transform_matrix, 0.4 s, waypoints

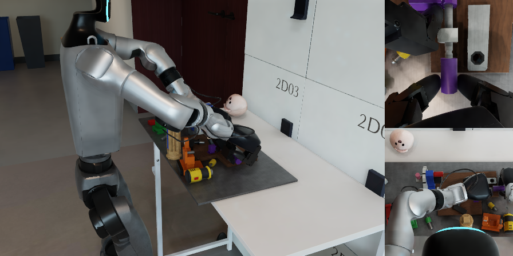R 353 -150 27, -4 24 -97, 100 4 -3, 17, tips -14 73 126, -15 99 124, -50 44 59. L 336 -53 29, 30 6 -95, 7 -100 -4, 12, tips 7 74 121, 9 93 127, 46 41 54. Camera -90 -920 514, 34 85 -40, 93 -37 1
right matrix: -0.035 0.998 -0.044 0.353 0.970 0.044 0.238 -0.150 0.240 -0.034 -0.970 0.027; gripper: 0.017; thumb: -0.014 0.073 0.126; index: -0.015 0.099 0.124; middle: -0.050 0.044 0.059
left matrix: 0.950 0.073 0.304 0.336 0.058 -0.997 0.060 -0.053 0.308 -0.039 -0.951 0.029; gripper: 0.012; thumb: 0.007 0.074 0.121; index: 0.009 0.093 0.127; middle: 0.046 0.041 0.054

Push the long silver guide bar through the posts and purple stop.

right matrix: -0.045 0.998 -0.041 0.353 0.971 0.054 0.232 -0.147 0.234 -0.030 -0.972 0.027; gripper: 0.000; middle: -0.050 0.044 0.058
left matrix: 0.948 0.082 0.307 0.338 0.070 -0.996 0.051 -0.054 0.310 -0.027 -0.950 0.030; gripper: 0.000; index: 0.009 0.094 0.127
